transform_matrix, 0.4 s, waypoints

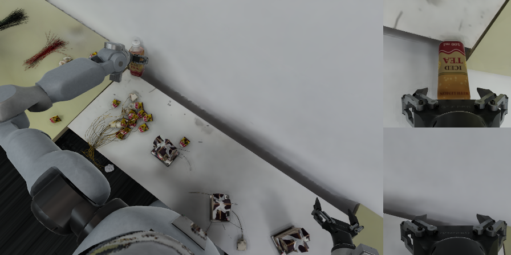R 426 -336 172, 78 22 -58, 27 -96 0, 102. L 522 638 97, 57 32 -76, -37 92 11, 101. Camera 103 9 1001, 29 22 -93, 60 -80 0
right matrix: 0.558 0.273 0.784 0.426 0.156 -0.962 0.224 -0.336 0.815 -0.002 -0.580 0.172; gripper: 0.102
left matrix: -0.736 -0.367 0.569 0.522 -0.212 0.923 0.320 0.638 -0.643 0.115 -0.757 0.097; gripper: 0.101

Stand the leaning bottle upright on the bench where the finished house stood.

left matrix: -0.733 -0.368 0.572 0.524 -0.217 0.923 0.316 0.640 -0.644 0.108 -0.757 0.094; gripper: 0.031
